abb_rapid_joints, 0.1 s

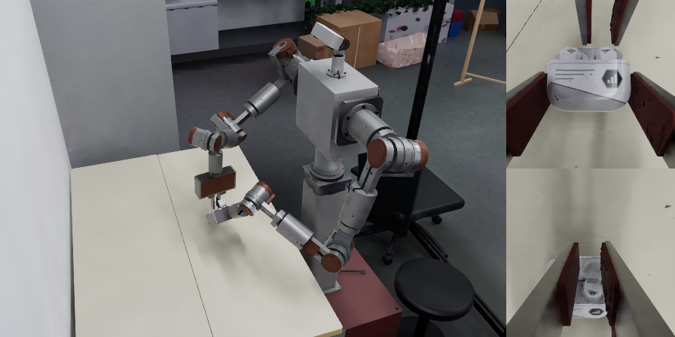R joints 152 -103 -129 -64 28 120 126, 450 -53 86, 2 -8 -100, -99 -16 -1, 14. L joints -105 -91 138 -105 -34 70 27, 450 -2 73, 13 -74 -65, -98 -17 0, 53. Camera 827 1413 1290, -28 -78 -56, -94 34 0
T_ROB_R: MoveAbsJ [152.0,-102.5,-129.2,-64.0,28.0,120.4,125.7], vmax, fine, tool0;
T_ROB_R: g_MoveTo 14.4;
T_ROB_L: MoveAbsJ [-104.7,-90.5,137.7,-104.6,-33.9,70.3,27.4], vmax, fine, tool0;
T_ROB_L: g_MoveTo 53.5;

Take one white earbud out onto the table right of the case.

T_ROB_R: MoveAbsJ [153.3,-104.3,-130.9,-61.9,26.6,121.4,126.3], vmax, fine, tool0;
T_ROB_R: g_MoveTo 20.6;
T_ROB_L: MoveAbsJ [-104.9,-90.8,137.7,-104.6,-33.8,70.3,27.2], vmax, fine, tool0;
T_ROB_L: g_MoveTo 13.0;
